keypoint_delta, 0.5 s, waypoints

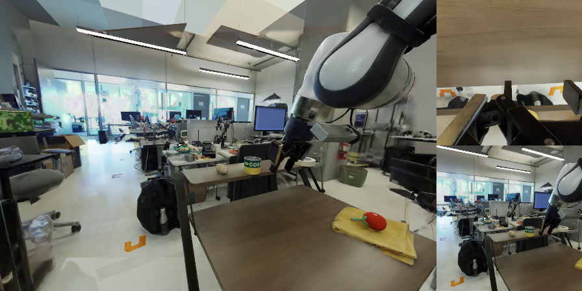R 199 151 455, -18 94 28, -90 -3 -44, 61. Camera 340, 1 18 98, 100 -3 0

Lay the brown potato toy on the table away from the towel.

R346496563481481534492487531
